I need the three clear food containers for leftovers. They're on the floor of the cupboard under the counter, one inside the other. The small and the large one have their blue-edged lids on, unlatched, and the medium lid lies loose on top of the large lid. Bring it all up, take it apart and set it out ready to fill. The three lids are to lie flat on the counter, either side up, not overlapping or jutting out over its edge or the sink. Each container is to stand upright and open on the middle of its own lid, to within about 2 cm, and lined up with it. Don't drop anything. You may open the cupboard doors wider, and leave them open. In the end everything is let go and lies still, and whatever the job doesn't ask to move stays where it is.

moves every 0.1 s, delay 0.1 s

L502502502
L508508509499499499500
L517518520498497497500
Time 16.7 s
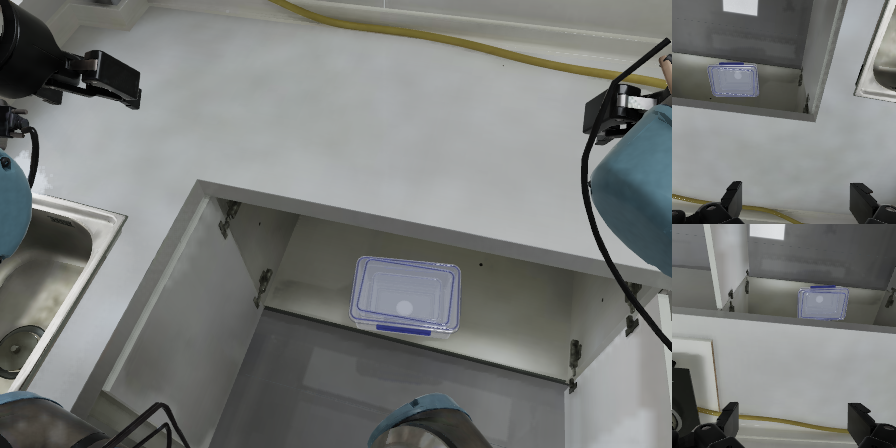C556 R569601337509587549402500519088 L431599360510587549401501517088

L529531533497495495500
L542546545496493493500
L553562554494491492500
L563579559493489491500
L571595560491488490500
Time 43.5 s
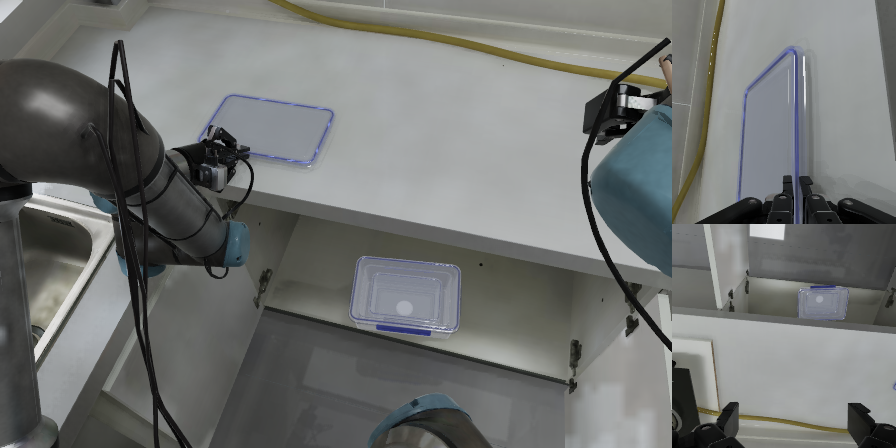C556 R569601337509587549402500519088 L441699429548555568483582446011

L489468468498500501512
L485460464494500502500
L483454461491500502500
L481451459489500503500
L481449457488500503500
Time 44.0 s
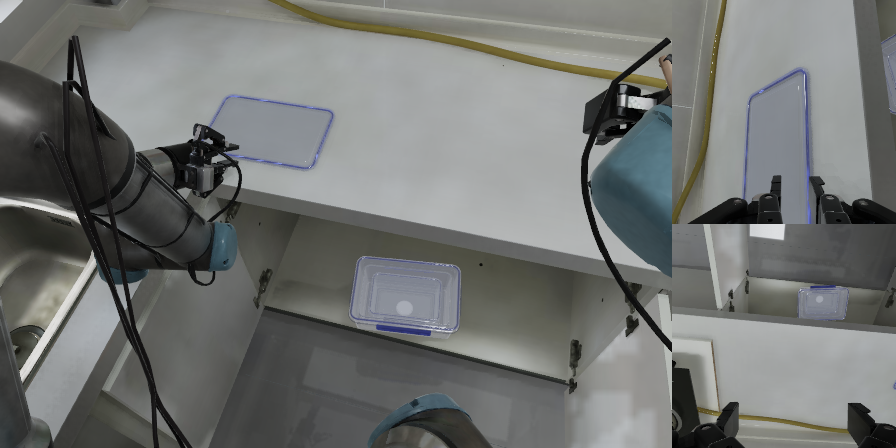C556 R569601337509587549402500519088 L438689419547560565482579441026

L480448457488500503500
L485460466491500503500
L490472477494500502500
L494483486497500501500
L497490493
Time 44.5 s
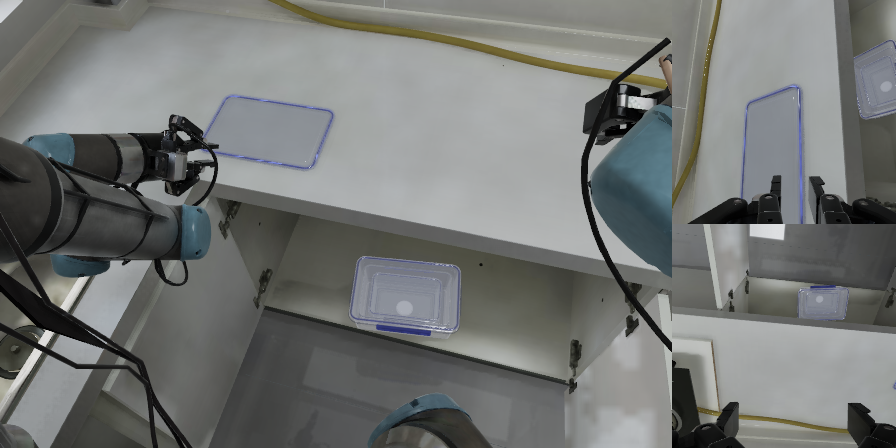C556 R569601337509587549402500519088 L433677409545567559480572433026

L498494497
L499496499
L499497500
L499497500
L499498501
L499498500
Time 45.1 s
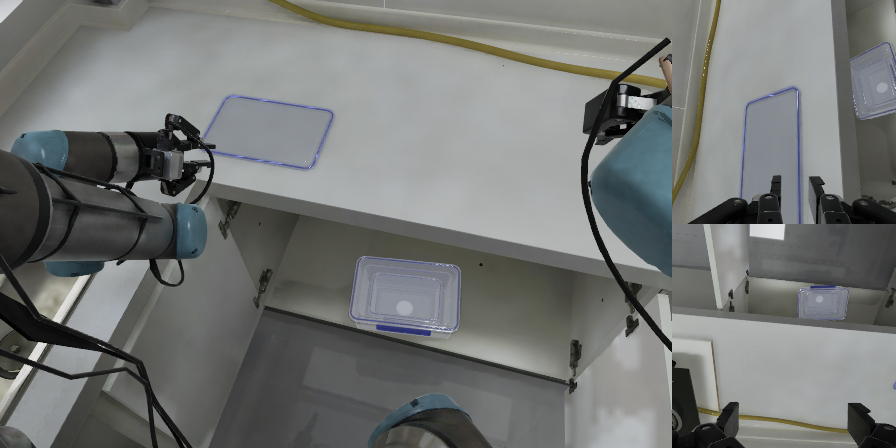C556 R569601337509587549402500519088 L433676408545568558480571433026

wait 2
L508516496497500500500
L527560482490499501500
L549615456480498502500
L545607458481498502500
L553637430475497505500
L539603442481498505500
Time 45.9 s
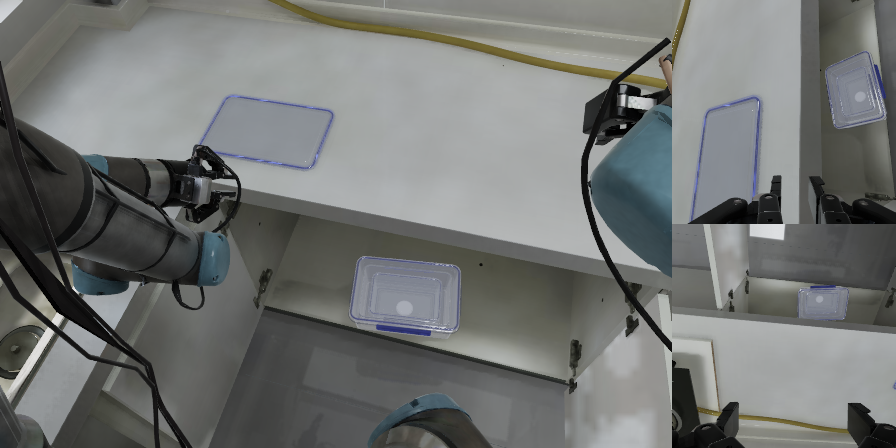C556 R569601337509587549402500519088 L442699399543576549480561423026

L538617418478497508500
L526586435484498507500
L521588423483498509500
L513571431485498508500
L508551448489499507500
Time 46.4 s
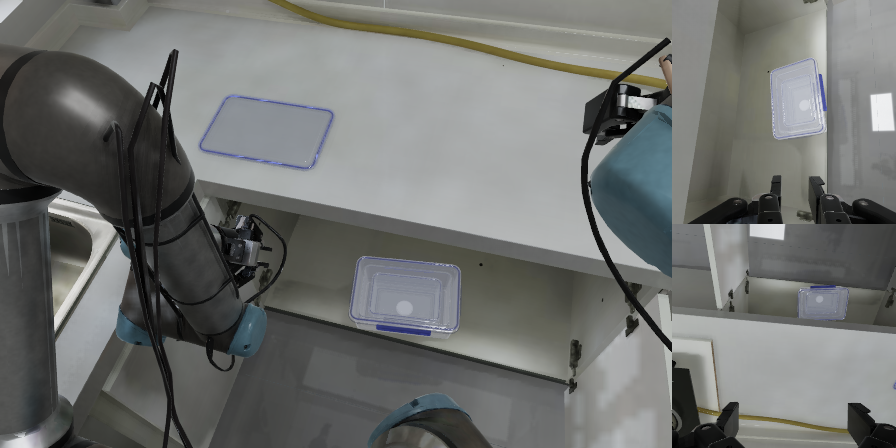C556 R569601337509587549402500519088 L451729378536587534477543413026

L504532465493499505500
L502517481496500503500
L501509491
L501504496
L501502498
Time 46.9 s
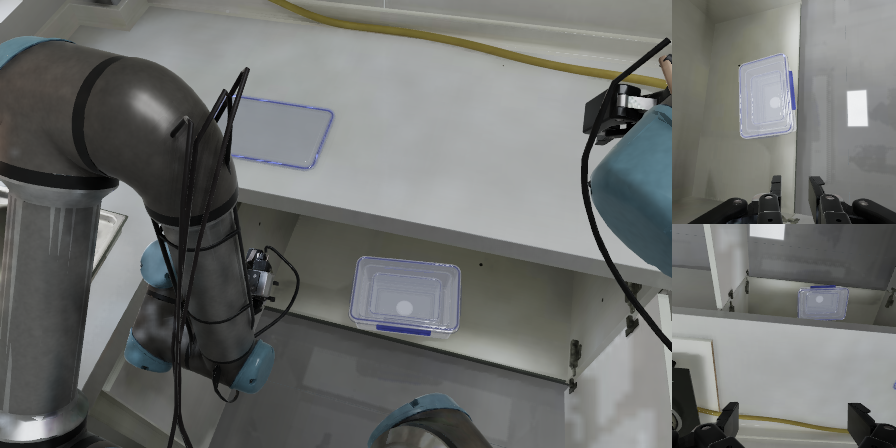C556 R569601337509587549402500519088 L452737369532590528476536410026

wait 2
L502504503
L508511512502500500500
L517523527503499501500
L529538543506499501500
L542555557508499501500
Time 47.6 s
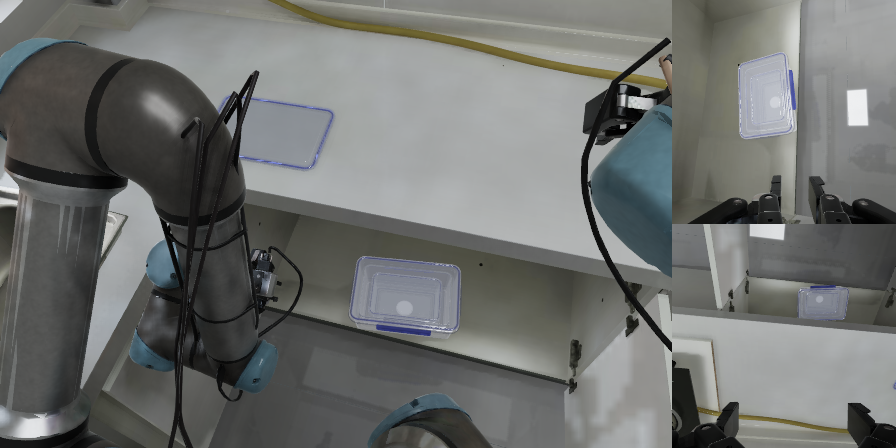C556 R569601337509587549402500519088 L455741373531590529476537410026

L553573567510499501500
L564590571511499501500
L552574555509499500500
L557585551510498500500
L560596545511498499500
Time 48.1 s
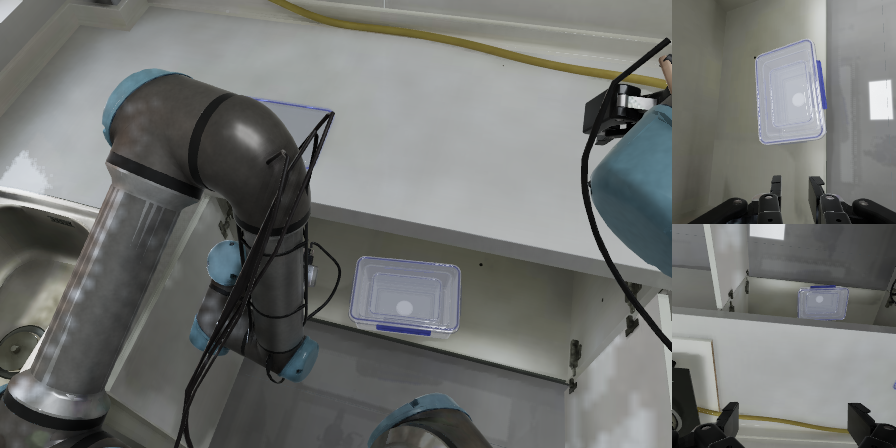C556 R569601337509587549402500519088 L471763391530587538477546414026

L566612540513498498500
L553591529510498498500
L553599520511498497500
L549603509512498496500
L547611500513497495500
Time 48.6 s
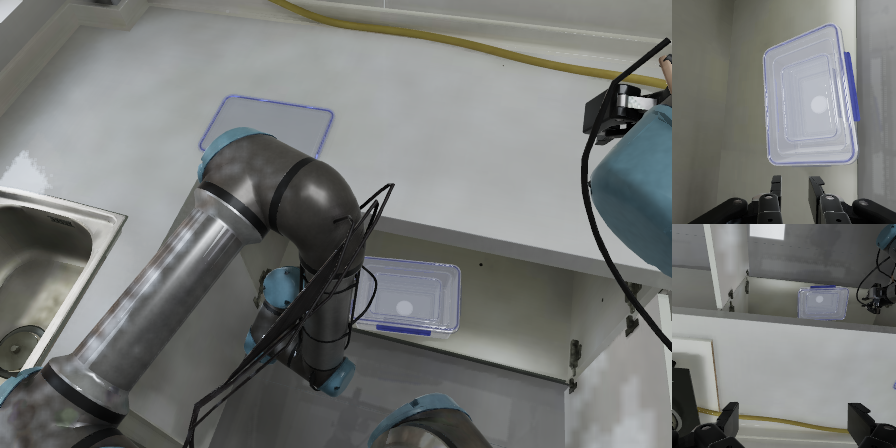C556 R569601337509587549402500519088 L488792401531582549480556420026

L542614490513497494500
L534610481512497494500
L524599475511497493500
L515585472510498494500
L508567474508498494500
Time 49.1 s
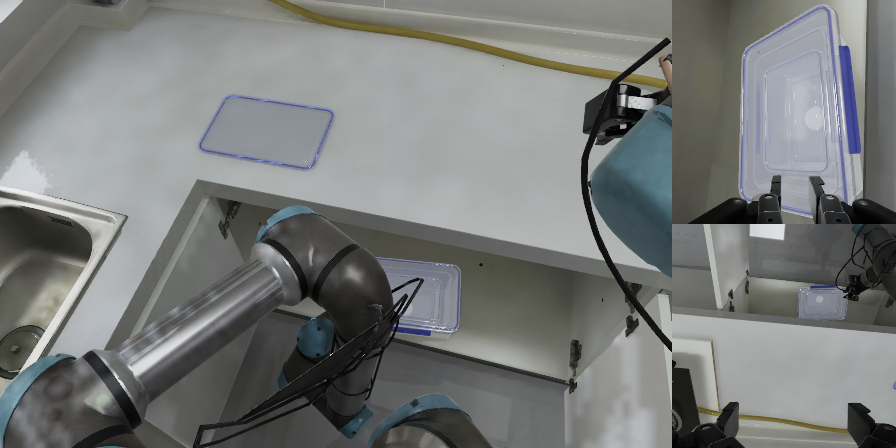C556 R569601337509587549402500519088 L498822398534574559485566426026

L504548479506499496500
L502530485504499497500
L501517491
L500509495
L500504498
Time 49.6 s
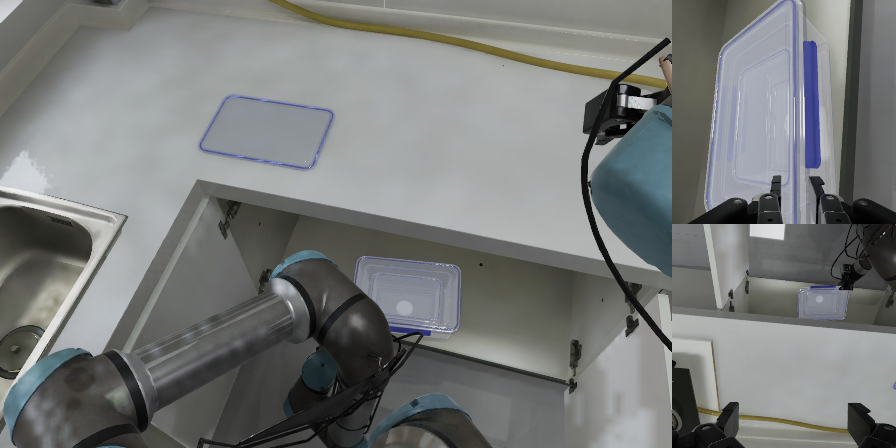C556 R569601337509587549402500519088 L500836392536569563489571430026

L500502499
hold
hold
hold
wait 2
L501504503500500500534
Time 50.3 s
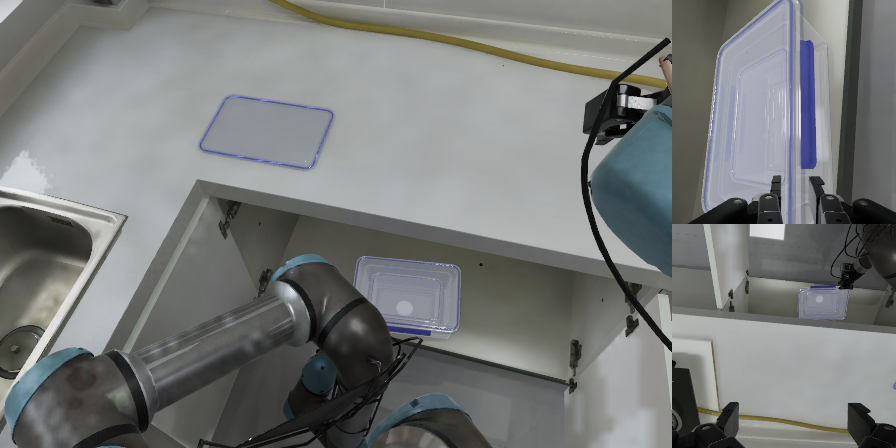C556 R569601337509587549402500519088 L500837392536568564489571430026

L502509505500500500534
L502513506500500500534
L501516507499500500534
L501516507499500500522
L501515507499500500508
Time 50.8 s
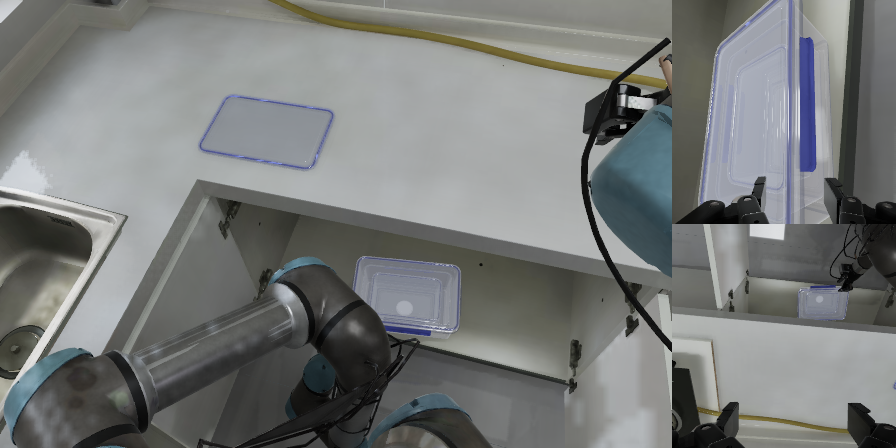C556 R569601337509587549402500519088 L501839393536568564489571430056

L501514506
L501513506
L500512505
L500511505
L500510504
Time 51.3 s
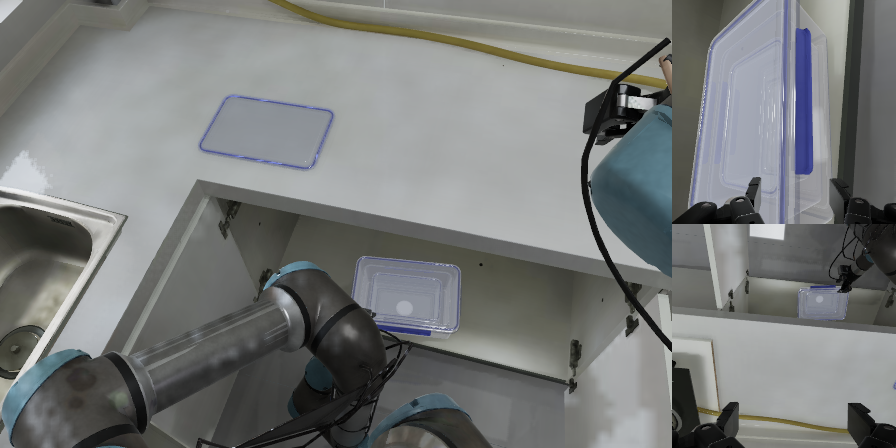C556 R569601337509587549402500519088 L501843395536568563490571430060

L500509504
L500507503
L500505500
L499503498
L499502496
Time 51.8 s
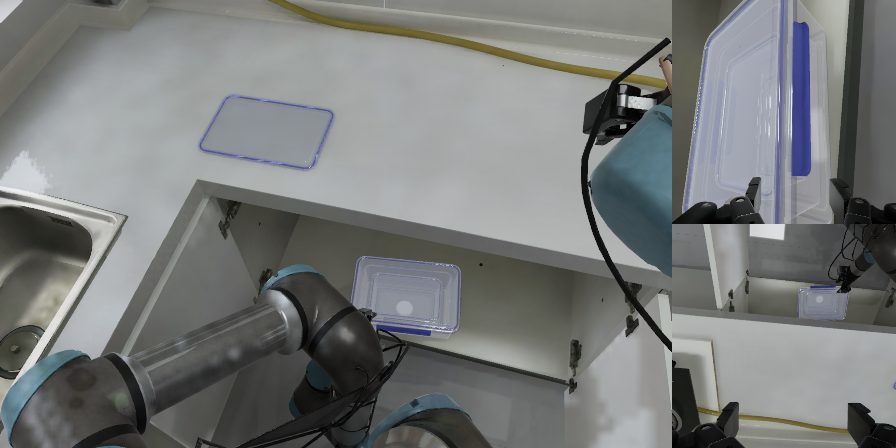C556 R569601337509587549402500519088 L501845396536568563490571430060

L498502495
L498502495
L498502495
L498502495
L498502494
L498502494
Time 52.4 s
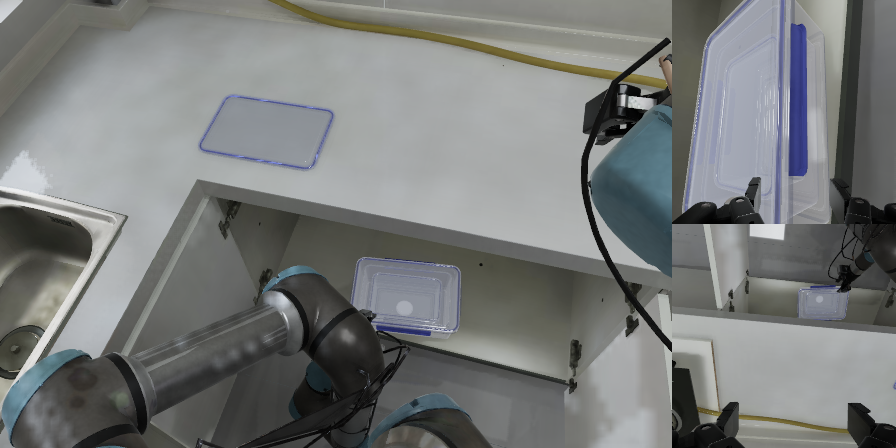C556 R569601337509587549402500519088 L501845395536568564490571430060

L498502494
L498502494
L498502494
L498502494
L498502495
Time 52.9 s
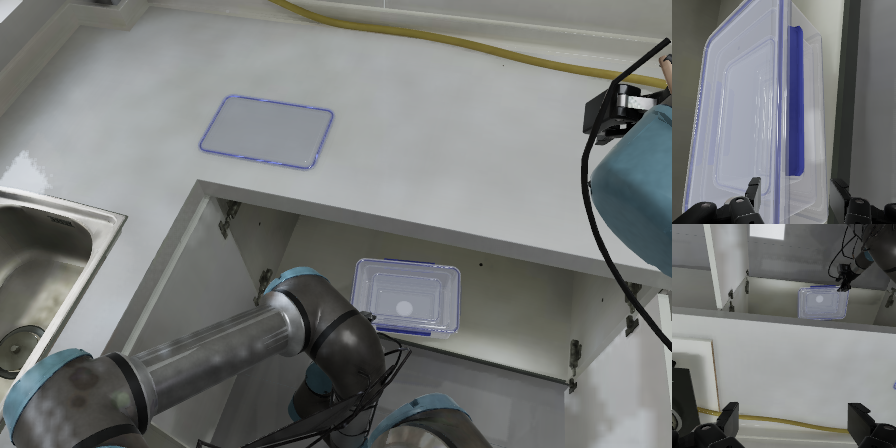C556 R569601337509587549402500519088 L501845394536568564490571430060

L498502496
L498502497
L498502497
L498502498
L498502498
L498501498
L498501498
L498502498
L499502498
L499502499
L499501499
L496492503500499501460
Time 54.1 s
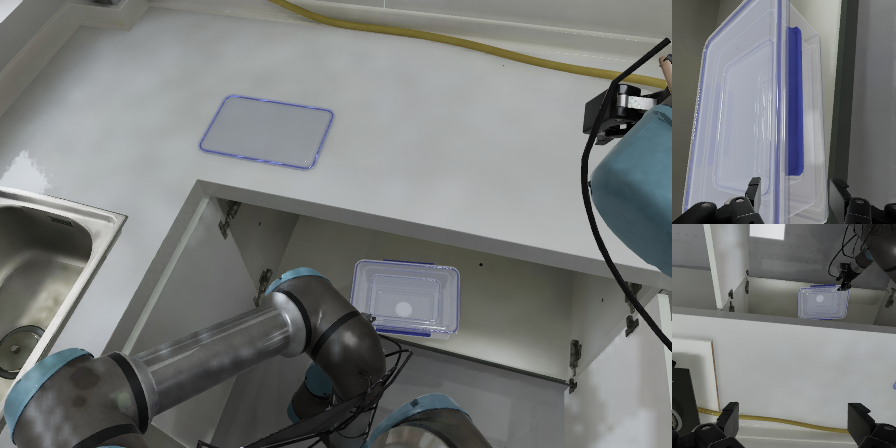C556 R569601337509587549402500519088 L501845393536568564490571430060

L492482508500498501460
L493482508500498501460
L495483508
L497489506500499501460
L498494503500500501466
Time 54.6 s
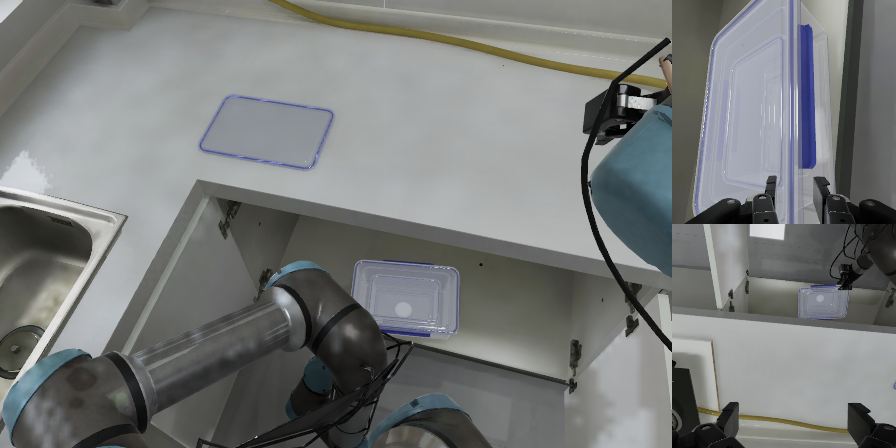C556 R569601337509587549402500519088 L500841395535568564490571430020

L498499501499500501480
L499500501499500501480
L499500500499500500483
L499500500500500500483
L499500500500500500483
hold
L495478493
L492457486
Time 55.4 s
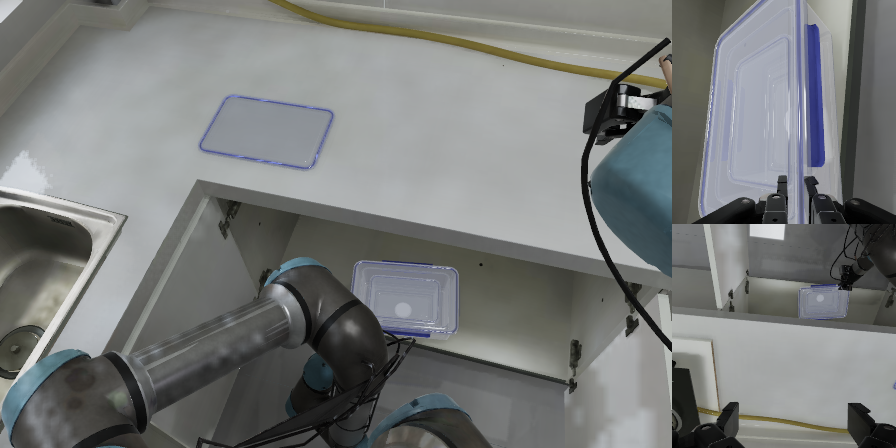C556 R569601337509587549402500519088 L499840395535569564490571430017

L488436480
L488421477
L485413475498500500486
L488431480498500500488
L487430480496501500490
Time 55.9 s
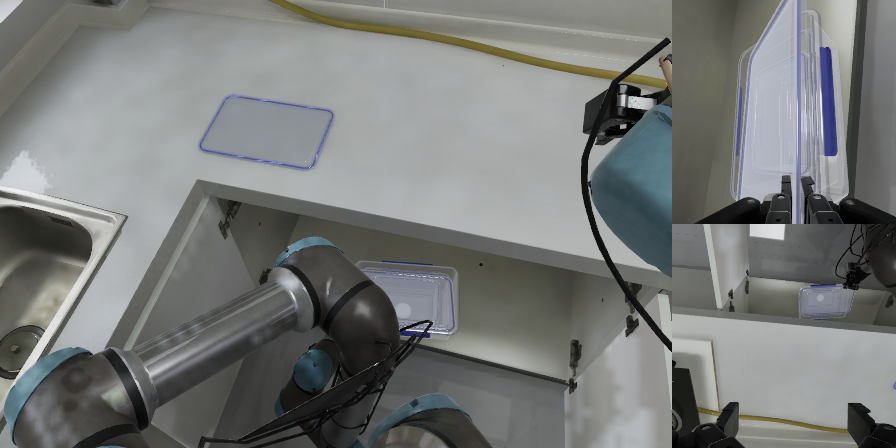C556 R569601337509587549402500519088 L495820388534569564490570429009

L486429479493502501491
L483422477490503502492
L480416475486504503493
L483434480488503502494
L482432479486504503495
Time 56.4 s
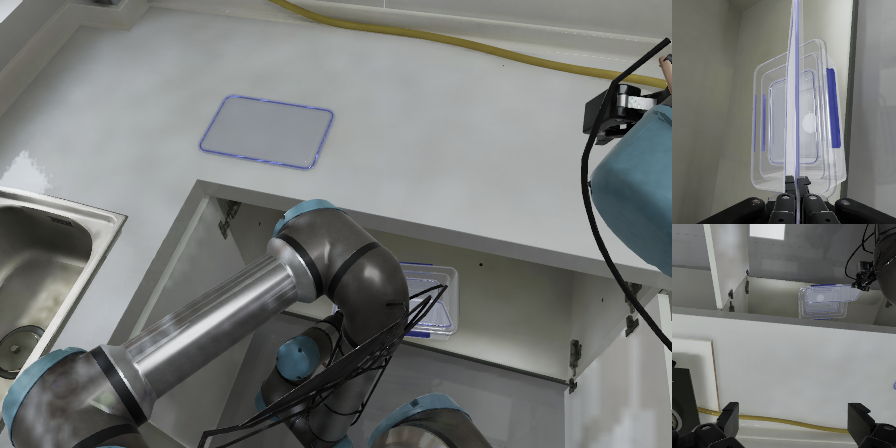C556 R569601337509587549402500519088 L491801383535574557487564424005

L480430478484505503495
L478423476482505503500
L476417474480506504496
L481435479484505503496
L480433478484505503496
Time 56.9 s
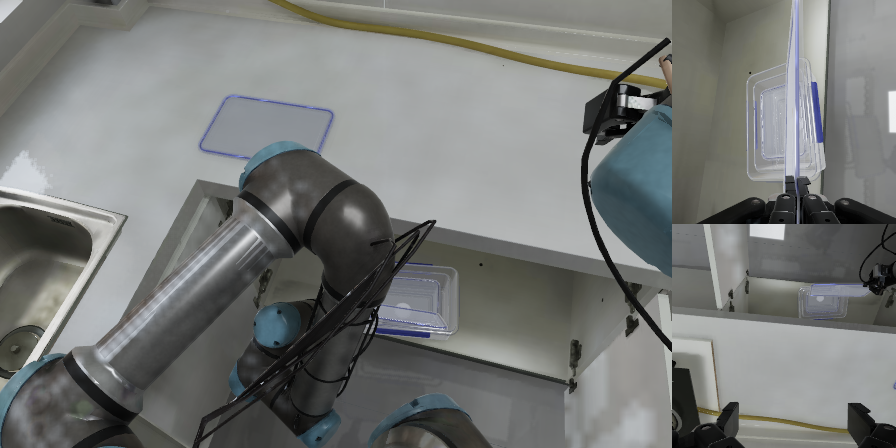C556 R569601337509587549402500519088 L485777376534585540480548415004

L480431478484505503496
L479423477483505503496
L480415478484505503496
L484433482488503502496
L486430484489503502496
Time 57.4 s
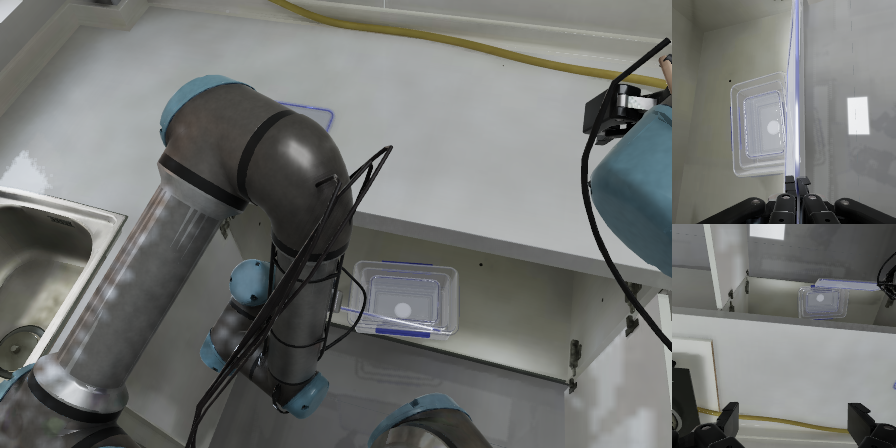C556 R569601337509587549402500519088 L480758371533591526475535410004

L489427487492502501496
L491418490493502501496
L493411493496501501496
L495430495
L496428496
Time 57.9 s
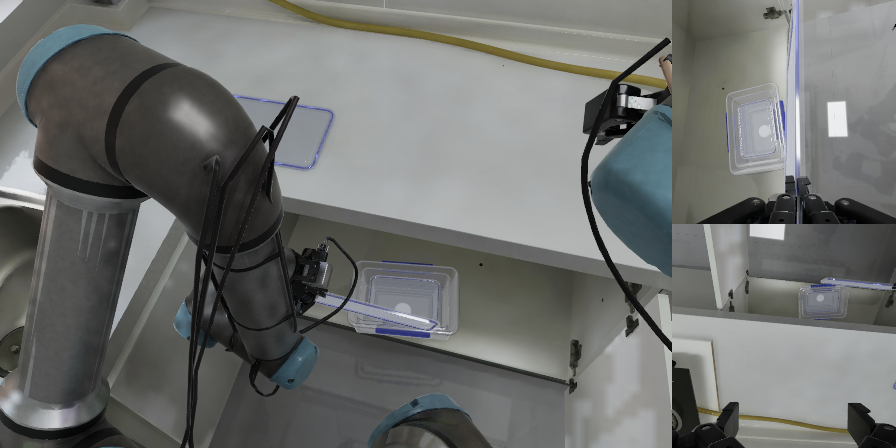C556 R569601337509587549402500519088 L477735367532593517473527408004

L497426497
L498418498
L498411499
L498430499
L499427499
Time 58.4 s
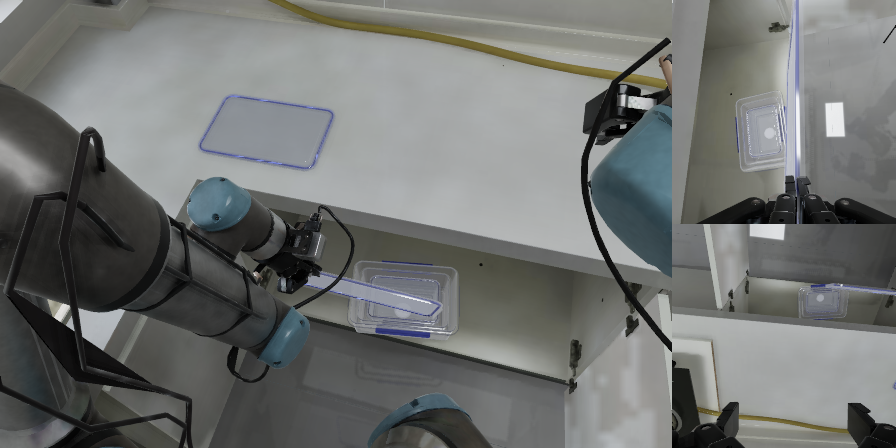C556 R569601337509587549402500519088 L477709367532593517472526407004

L499425499
L499417499
L499410499
L499429499
L499427499
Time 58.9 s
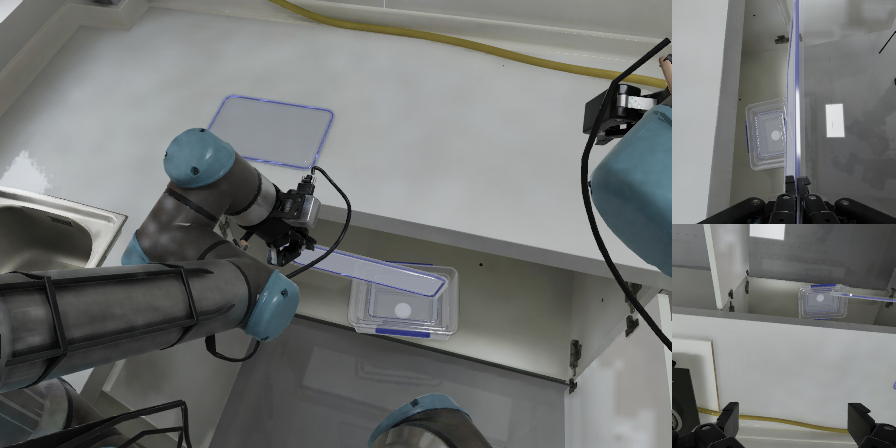C556 R569601337509587549402500519088 L477686367532593517472526407004

L499424499
L499416499
L499409499
L499429499
L499427499
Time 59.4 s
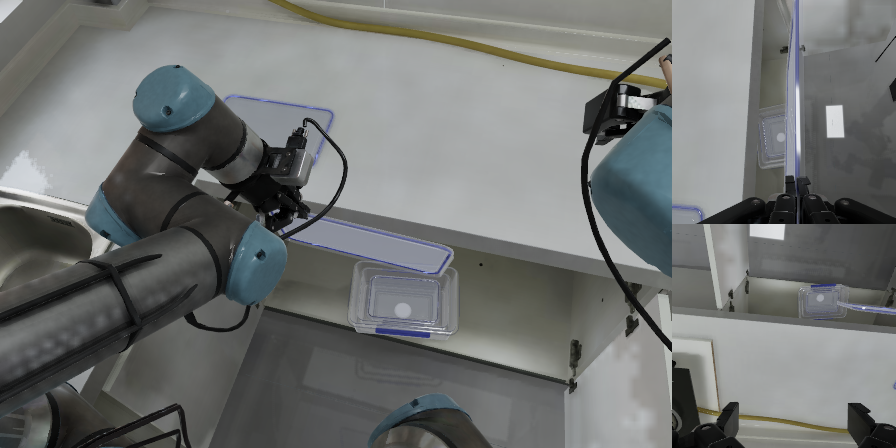C556 R569601337509587549402500519088 L477665367532593517472526407004

L499448499
L499463499
L499478499
L499488499
L499494499
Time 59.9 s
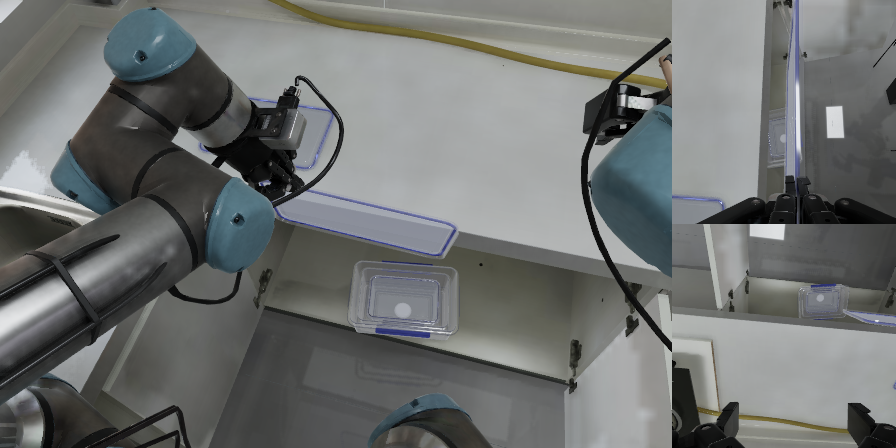C556 R569601337509587549402500519088 L476651367532593517472526407004

L499497500
L499498500
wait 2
L501499502
L504500507502501499496
L509503515504501499496
L516506526507501498496
L522509536509502497496
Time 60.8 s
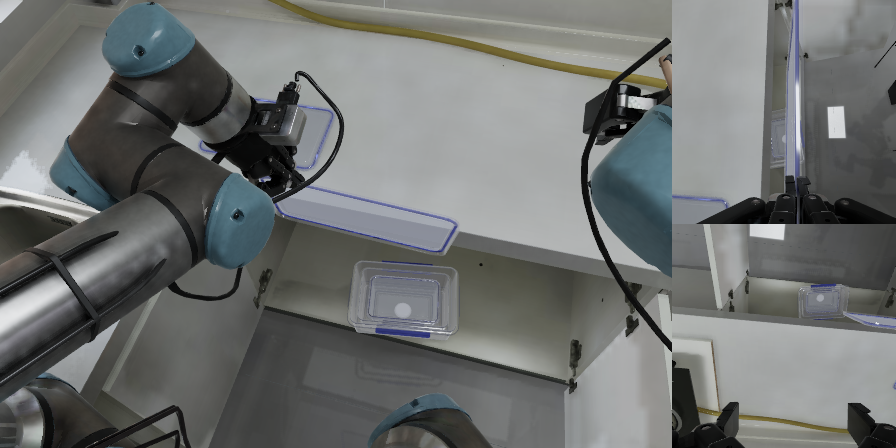C556 R569601337509587549402500519088 L477650369532593518472528408004

L529512545512502496496
L534515552515502496496
L538517558517502495496
L540519561519502495496
L541521562520502494496
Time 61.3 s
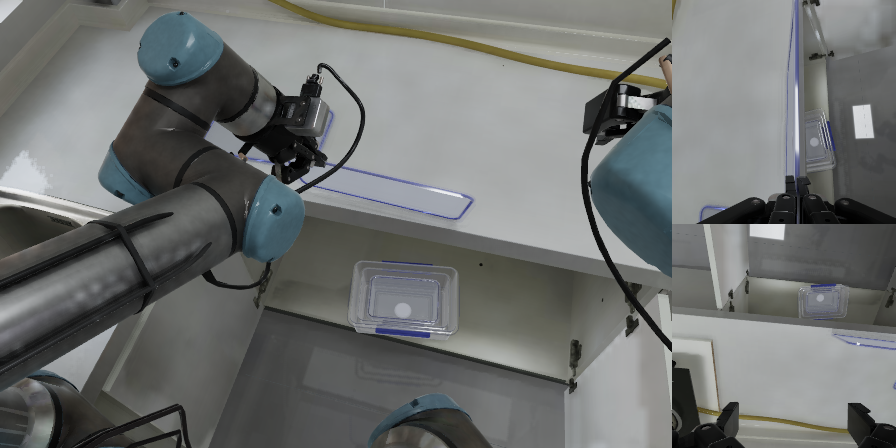C556 R569601337509587549402500519088 L487654384537588530472542414004

L541522561521502494496
L540523559522502494496
L538524555522502493496
L535524550522501493496
L532523544521501493496
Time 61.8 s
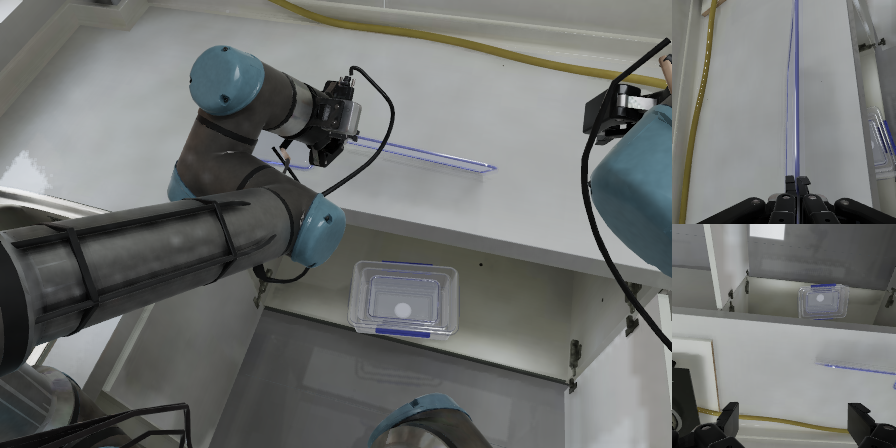C556 R569601337509587549402500519088 L498660400543578546474560424004

L528523538520500493496
L524522532519500494496
L520520526517500494496
L516518521515500495496
L512516516513500495496
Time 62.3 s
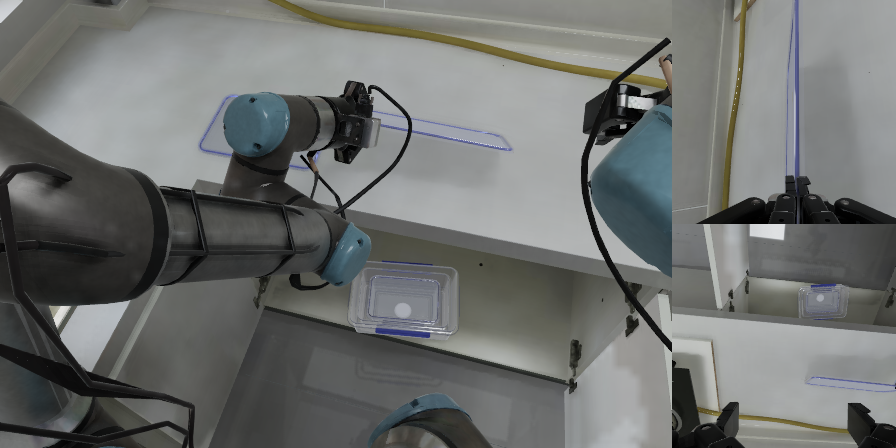C556 R569601337509587549402500519088 L507666412548563561478576438004

L509513511510500496496
L506509507508500497496
L504506504505500498496
L502504502
L501503501
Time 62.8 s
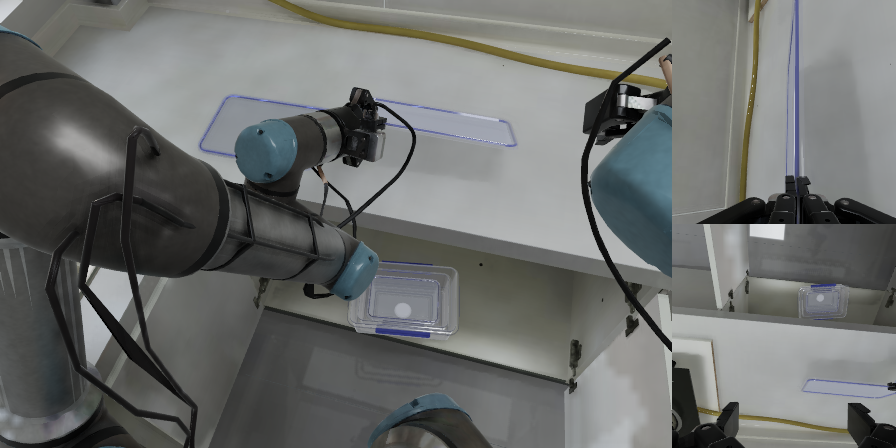C556 R569601337509587549402500519088 L509669415550555567482582446004

L501502500
hold
hold
hold
hold
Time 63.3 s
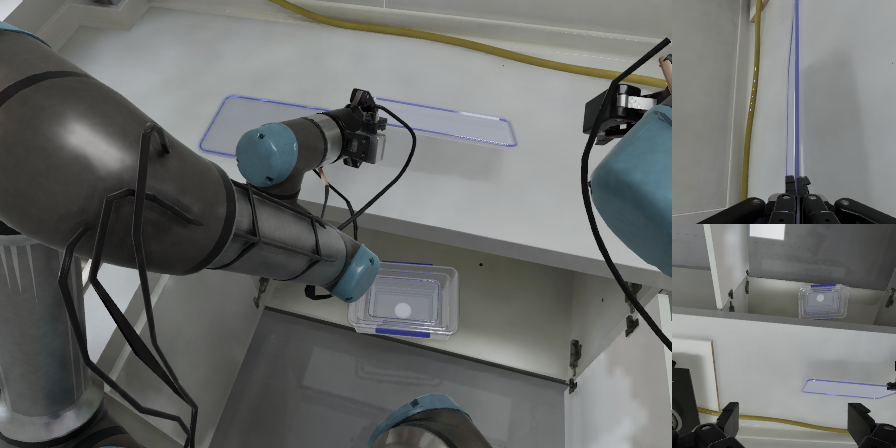C556 R569601337509587549402500519088 L509670415550554567482583447004

L500506498
L499512496
L498517495
L498521494
L498523493
L498524493
L498523493
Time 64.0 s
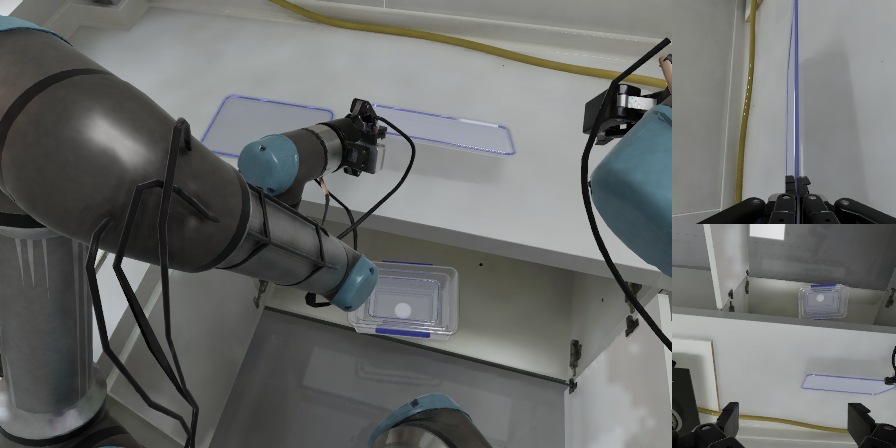C556 R569601337509587549402500519088 L509675414551554567482583447004

L497523493
L497524492
L497524491
L497524491
L497524491
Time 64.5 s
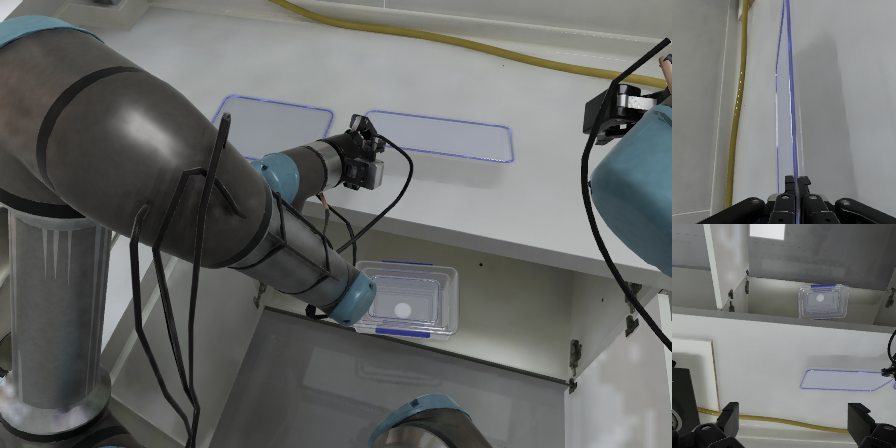C556 R569601337509587549402500519088 L508682412551554568482583448005

L497524491
L497523491
L497519493
L497518494
L498516495
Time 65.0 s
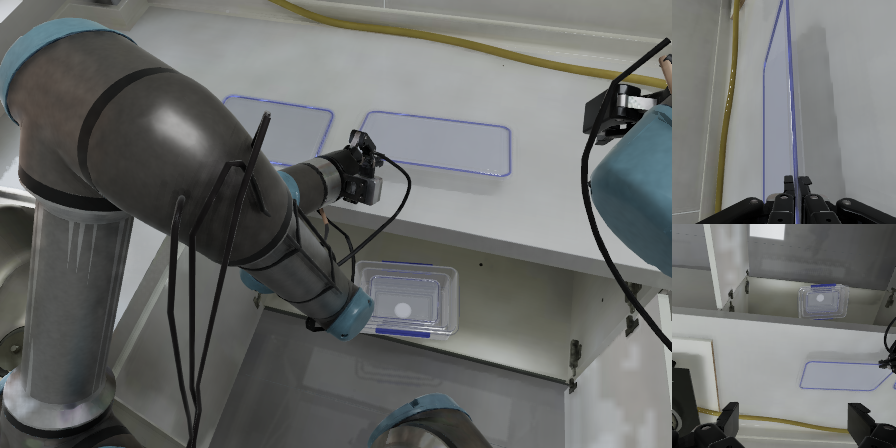C556 R569601337509587549402500519088 L508688409551554568482583448007

L498516496
L498516496
L498515496
L498514497
L499513497
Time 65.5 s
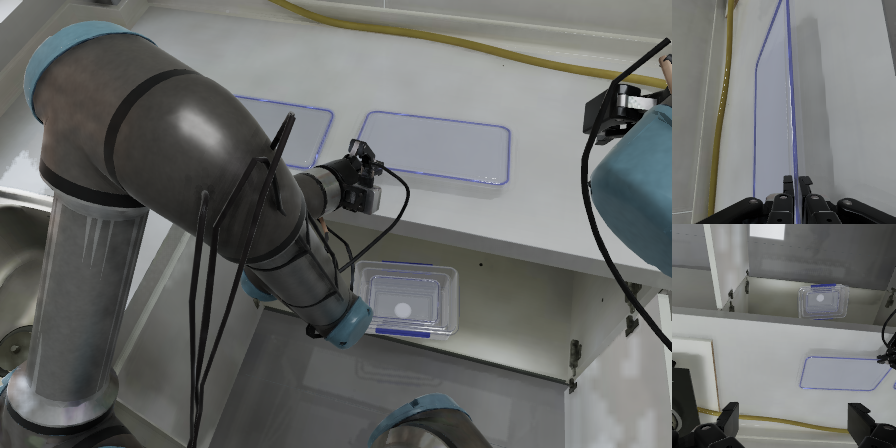C556 R569601337509587549402500519088 L507692408551554568482583448008

L499511497
L499510498
L499510498
L499509498
L499508498
